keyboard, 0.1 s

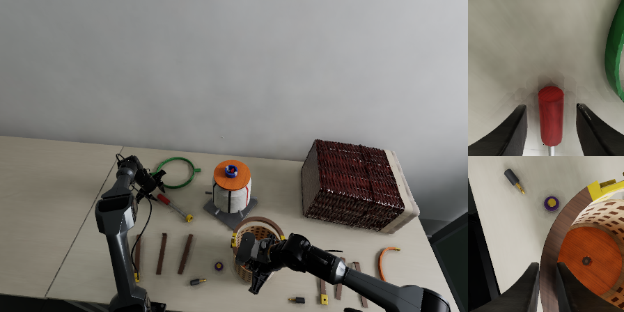R 74 767 244, -38 91 16, 39 0 92, 13. L -296 927 582, 28 96 4, 58 -20 79, 39. Camera 962, 2 75 66, 100 -3 0

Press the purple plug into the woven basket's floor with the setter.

R> f1 x13
